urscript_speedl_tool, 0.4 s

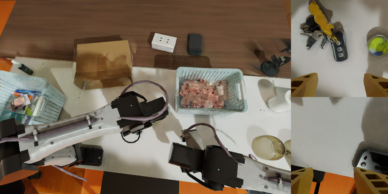R 146 620 -36, 1 100 -1, 98 -1 19, 49. L -63 607 91, -7 100 6, 92 4 39, 53. Camera 719, -4 95 32, 100 4 0

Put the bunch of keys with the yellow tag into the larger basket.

speedl(in_tool([0.000, 0.000, 0.000, 0.00, 0.00, 0.00]), a=5) # right
rq_move(120) # right
speedl(in_tool([-0.003, -0.006, 0.036, 0.00, 0.00, -0.01]), a=5) # left
rq_move(107) # left
